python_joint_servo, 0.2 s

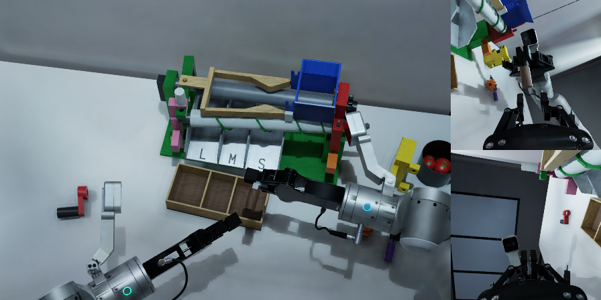R joints 59 26 -69 -49 118 53 37, 549 13 171, 14 99 -2, 16 -5 -99, 4. L joints -11 41 36 -105 -111 11 -9, 472 37 165, 65 -76 3, -24 -17 96, 23. Camera 103 -15 1043, 48 8 -87, 15 -99 0
right.servo_j([1.030, 0.454, -1.198, -0.856, 2.057, 0.923, 0.640])
right.gripper.move(0.004)
left.servo_j([-0.193, 0.714, 0.630, -1.839, -1.929, 0.194, -0.153])
left.gripper.move(0.023)

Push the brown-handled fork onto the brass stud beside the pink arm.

right.gripper.move(0.000)
left.servo_j([-0.229, 0.670, 0.627, -1.705, -2.032, 0.318, -0.266])
